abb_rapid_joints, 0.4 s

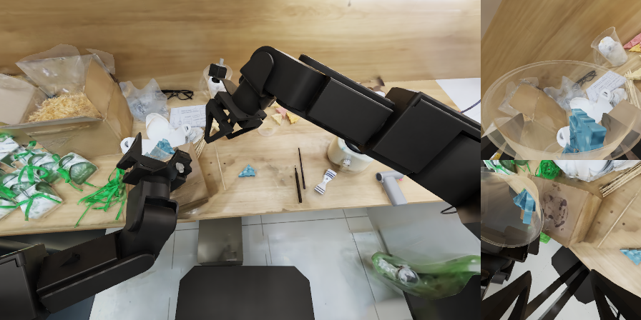R joints -52 16 64 -95 -86 -27 76, 494 69 230, -21 56 -80, 57 -60 -56, 65. L joints 10 -40 -66 108 -38 54 -57, 484 206 205, 99 15 -4, 7 -69 -72, 85. Torso joints 13. Base. Camera 219 28 594, 51 0 -86, 0 -100 1
T_ROB_R: MoveAbsJ [-52.2,15.6,64.3,-95.2,-85.6,-26.6,75.9], vmax, fine, tool0;
T_ROB_R: g_MoveTo 64.6;
T_ROB_L: MoveAbsJ [10.5,-40.2,-65.5,107.9,-38.2,53.5,-56.7], vmax, fine, tool0;
T_ROB_L: g_MoveTo 84.7;
Set_torso [13.1];
Set_base [0.0,0.0,0.0];

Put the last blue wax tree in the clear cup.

T_ROB_R: MoveAbsJ [-59.5,18.3,79.5,-86.2,-79.0,0.5,74.8], vmax, fine, tool0;
T_ROB_R: g_MoveTo 65.7;
T_ROB_L: MoveAbsJ [10.5,-37.8,-67.4,108.3,-18.8,66.8,-40.5], vmax, fine, tool0;
T_ROB_L: g_MoveTo 79.0;
